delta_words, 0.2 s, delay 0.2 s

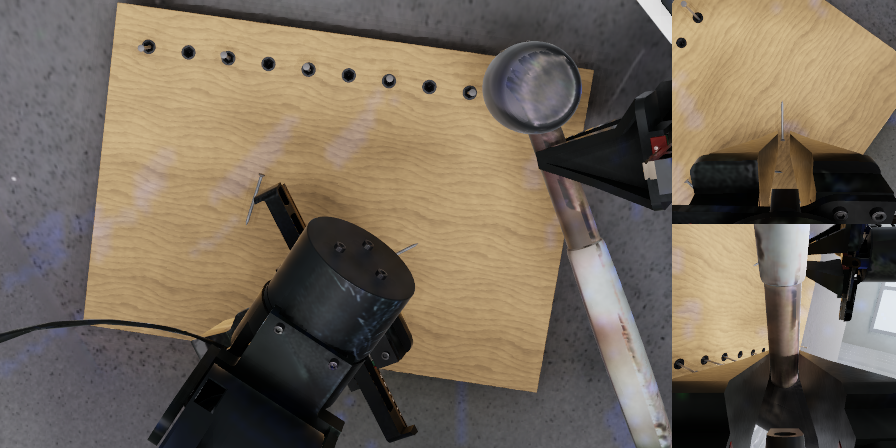R 108 588 -41, -86 48 -16, -46 -88 -15, 20. L -2 653 -125, 28 95 13, 45 -1 -90, 9. Camera 708, -4 99 -14, 100 5 0

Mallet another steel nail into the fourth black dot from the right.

R close 20 L right 7 down 5 away 4 tipaway 0 close 1
